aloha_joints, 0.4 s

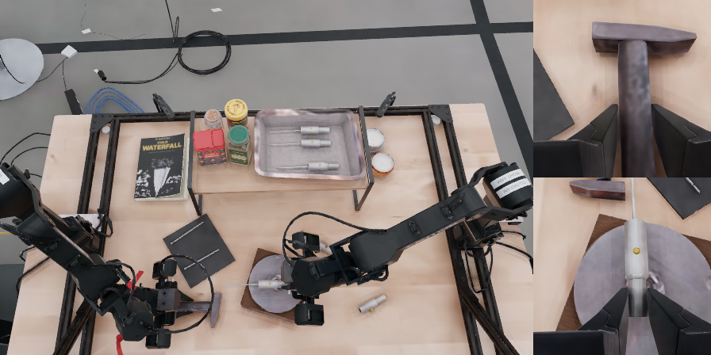R joints 20 106 69 -20 12 16, -115 -16 98, 2 58 -81, 100 -2 1, 12. L joints -47 88 20 10 -29 -36, -146 211 14, 0 -68 -73, -100 2 -2, 22. Camera -296 31 1046, 42 -1 -91, -3 -100 0
[-0.821, 1.535, 0.352, 0.177, -0.510, -0.637, 0.27, 0.340, 1.841, 1.210, -0.342, 0.210, 0.286, 0.15]

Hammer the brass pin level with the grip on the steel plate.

[-0.821, 1.555, 0.346, 0.206, -0.510, -0.634, 0.45, 0.340, 1.841, 1.211, -0.342, 0.210, 0.286, 0.00]
